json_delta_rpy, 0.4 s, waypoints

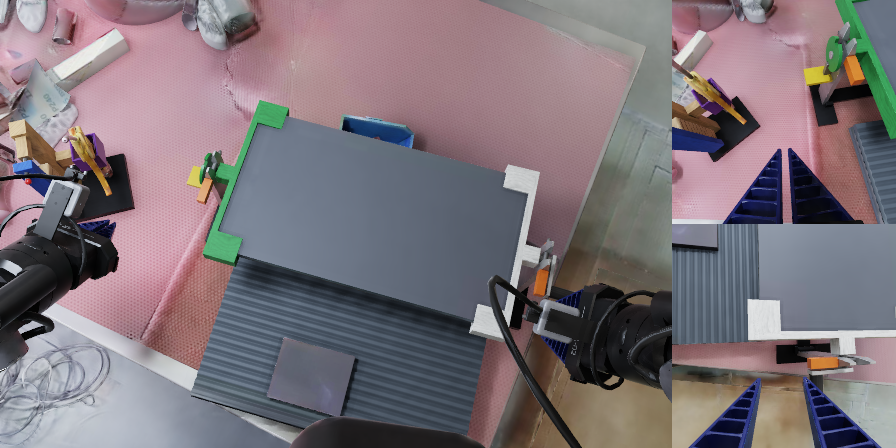R 326 -256 230, 24 40 -89, 97 -15 20, 43. L 386 386 219, 67 -13 -73, -24 -97 -5, 9. Camera 137 17 1105, 31 4 -95, 13 -99 0

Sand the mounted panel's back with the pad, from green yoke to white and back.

{"right": {"position": {"x": -26.9, "y": 44.4, "z": 2.5}, "rotation": {"roll": 4.4, "pitch": 3.5, "yaw": 1.5}}, "left": {"position": {"x": -18.5, "y": 24.6, "z": 7.7}, "rotation": {"roll": -0.4, "pitch": -2.2, "yaw": 8.1}, "grip": 0.22}}
